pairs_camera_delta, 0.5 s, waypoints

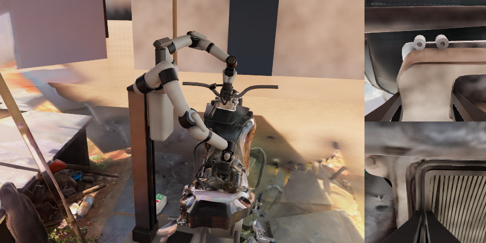R 220 336 1840, -12 88 47, 20 -44 88, 4. L 269 -123 2035, -6 86 51, 28 -48 83, 48. Base. Camera 1674, 0 -94 -34

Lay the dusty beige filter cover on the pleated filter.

R: grip=+15 | L: position x=-2 y=+4 z=-11 rotation rx=+0.2 ry=-0.3 rz=-0.2 grip=-14 | base forward=+0 left=+0 turn_left=+0.0
